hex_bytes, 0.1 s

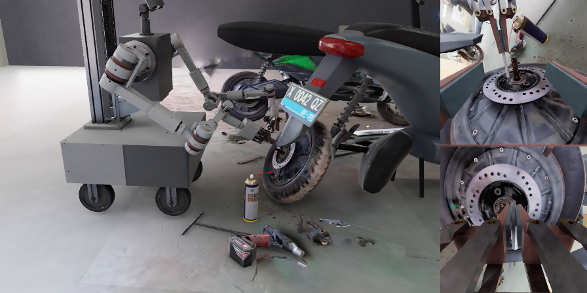R 260 642 1836, 83 50 24, 54 -82 -16, 5. L 276 637 1920, -7 44 -90, -43 80 42, 78. Camera 953, 0 34 94, 100 0 0

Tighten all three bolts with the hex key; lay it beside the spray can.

8497F58097C983557CFFF800800800800800800000
